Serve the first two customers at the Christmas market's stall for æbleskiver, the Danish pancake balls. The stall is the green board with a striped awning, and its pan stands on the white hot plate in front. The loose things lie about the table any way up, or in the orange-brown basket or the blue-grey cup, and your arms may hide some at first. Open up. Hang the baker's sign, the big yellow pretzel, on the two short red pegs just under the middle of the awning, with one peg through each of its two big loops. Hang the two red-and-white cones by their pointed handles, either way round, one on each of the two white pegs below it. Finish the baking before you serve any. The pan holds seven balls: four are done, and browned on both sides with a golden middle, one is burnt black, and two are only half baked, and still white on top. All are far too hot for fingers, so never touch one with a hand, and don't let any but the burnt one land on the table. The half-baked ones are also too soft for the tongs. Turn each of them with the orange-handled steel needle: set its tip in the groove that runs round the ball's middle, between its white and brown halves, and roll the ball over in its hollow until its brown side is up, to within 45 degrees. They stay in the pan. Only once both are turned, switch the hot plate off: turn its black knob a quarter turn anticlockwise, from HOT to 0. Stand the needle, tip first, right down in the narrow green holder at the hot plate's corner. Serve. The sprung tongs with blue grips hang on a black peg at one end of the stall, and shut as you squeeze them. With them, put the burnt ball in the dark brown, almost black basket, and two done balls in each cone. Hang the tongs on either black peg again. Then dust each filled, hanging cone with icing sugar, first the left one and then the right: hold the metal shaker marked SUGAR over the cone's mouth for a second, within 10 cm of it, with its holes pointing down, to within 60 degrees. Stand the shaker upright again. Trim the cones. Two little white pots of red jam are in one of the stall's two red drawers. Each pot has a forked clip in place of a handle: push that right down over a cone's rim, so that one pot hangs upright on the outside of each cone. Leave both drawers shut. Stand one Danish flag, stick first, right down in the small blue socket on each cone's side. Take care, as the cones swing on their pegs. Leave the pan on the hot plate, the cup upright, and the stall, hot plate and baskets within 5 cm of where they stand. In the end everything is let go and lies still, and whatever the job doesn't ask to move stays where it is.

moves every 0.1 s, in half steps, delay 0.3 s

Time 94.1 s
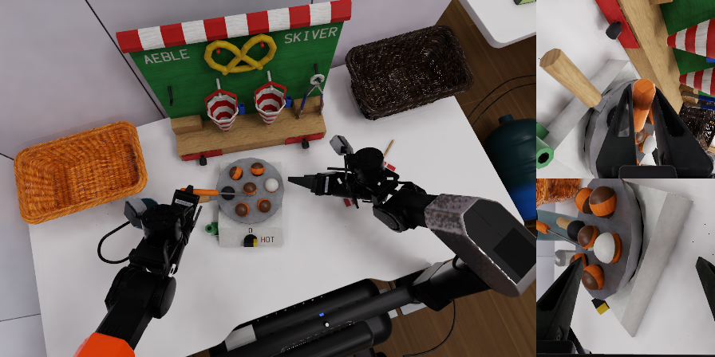C574 R516693304415545527552581529086 L457679295504559581535423554014

L501480496
L503484499
L503492499
L503494499
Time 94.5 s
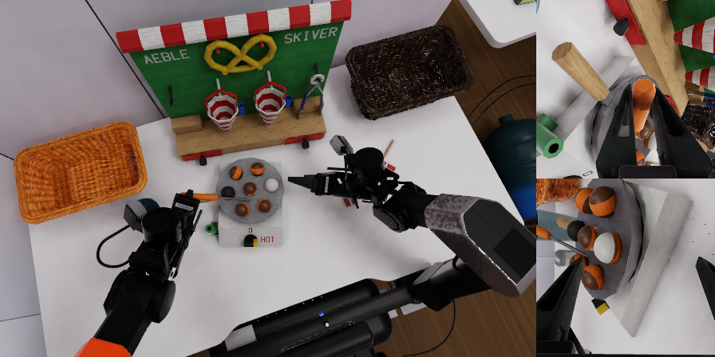C574 R516693304415545527552581529086 L457679292503560580536425555014

L500494500
L500494500
L500496500
hold
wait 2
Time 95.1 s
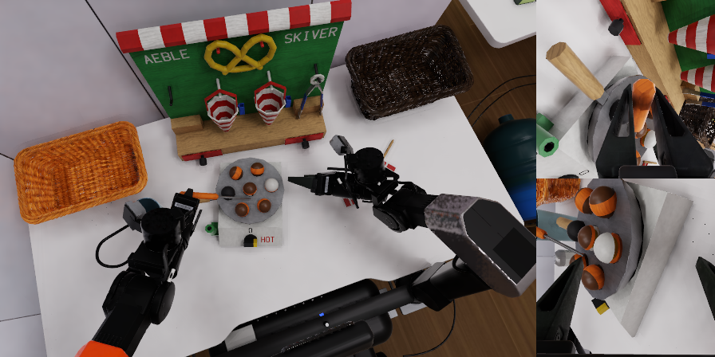C574 R516693304415545527552581529086 L457678292503559580536424554014

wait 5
L503480503
L506458506
L525464530504500499490
L541482551
L535508538
L532518535497502503490
L529514536
